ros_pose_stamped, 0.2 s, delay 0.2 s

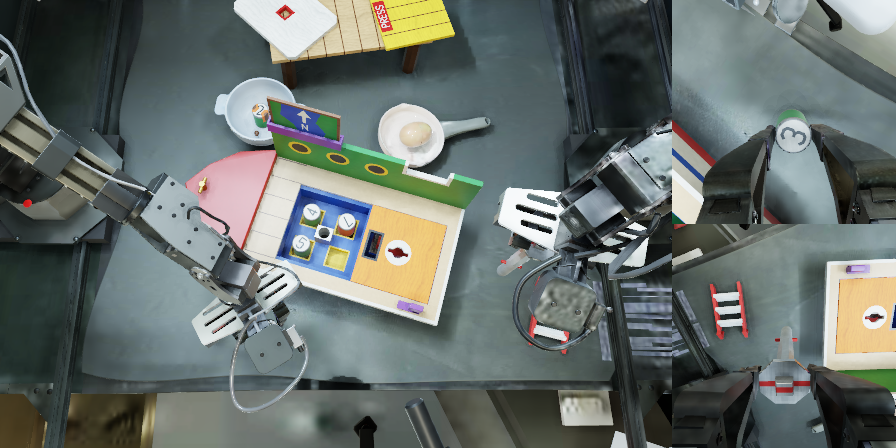R -154 -231 218, -1 0 -100, 33 94 -1, 38. L -233 114 43, -30 -21 -93, -55 83 -1, 27. Camera -313 20 825, 30 -1 -95, 0 -100 1
right_pose: {position: {x: -0.1537, y: -0.2312, z: 0.2184}, orientation: {x: -0.166, y: -0.986, z: 0.003, w: 0.006}}
right_gripper: {position: 0.0378}
left_pose: {position: {x: -0.2329, y: 0.1145, z: 0.0427}, orientation: {x: 0.284, y: -0.941, z: 0.057, w: 0.176}}
left_gripper: {position: 0.0268}

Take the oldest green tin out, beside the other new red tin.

right_pose: {position: {x: -0.1535, y: -0.2313, z: 0.2183}, orientation: {x: -0.166, y: -0.986, z: 0.003, w: 0.006}}
right_gripper: {position: 0.0267}
left_pose: {position: {x: -0.2310, y: 0.1186, z: 0.0367}, orientation: {x: 0.281, y: -0.943, z: 0.052, w: 0.169}}
left_gripper: {position: 0.0164}
